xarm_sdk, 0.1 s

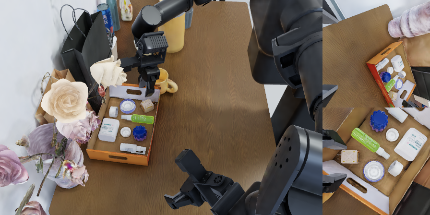R 399 -45 105, 17 12 -98, 53 -85 -1, 49. L 263 359 151, 58 -40 -71, -57 -82 0, 106. Camera 275 698 950, 5 -61 -79, -100 -7 -1
right.set_servo_cartesian([399.5, -44.9, 105.4, -179.3, -12.3, 31.7])
right.set_gripper_position(388)
left.set_servo_cartesian([263.0, 358.5, 150.7, 179.9, -44.9, -34.6])
left.set_gripper_position(844)

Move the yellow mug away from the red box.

right.set_servo_cartesian([397.5, -75.1, 121.0, -179.5, -14.5, 35.3])
right.set_gripper_position(399)
left.set_servo_cartesian([263.1, 358.7, 150.6, 179.9, -44.9, -34.6])
left.set_gripper_position(841)
